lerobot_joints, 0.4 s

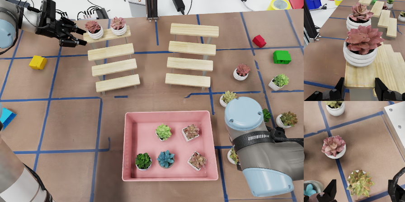R joints 95 -103 140 -118 -110 117, 272 -309 108, -13 -35 -93, -94 34 0, 84. L joints -71 -126 -79 -76 41 105, 744 283 177, 13 -76 -64, -98 -17 0, 51. Camera 165 -18 802, 41 3 -91, -1 -100 -4
{"right_j1.pos": 95.3, "right_j2.pos": -102.6, "right_j3.pos": 140.0, "right_j4.pos": -118.4, "right_j5.pos": -110.2, "right_j6.pos": 116.7, "right_grip.pos": 96, "left_j1.pos": -70.6, "left_j2.pos": -126.2, "left_j3.pos": -79.1, "left_j4.pos": -75.9, "left_j5.pos": 40.9, "left_j6.pos": 105.0, "left_grip.pos": 59}

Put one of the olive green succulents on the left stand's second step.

{"right_j1.pos": 95.4, "right_j2.pos": -100.1, "right_j3.pos": 141.6, "right_j4.pos": -122.4, "right_j5.pos": -110.3, "right_j6.pos": 116.8, "right_grip.pos": 96, "left_j1.pos": -70.6, "left_j2.pos": -126.2, "left_j3.pos": -79.1, "left_j4.pos": -75.9, "left_j5.pos": 40.9, "left_j6.pos": 105.0, "left_grip.pos": 13}
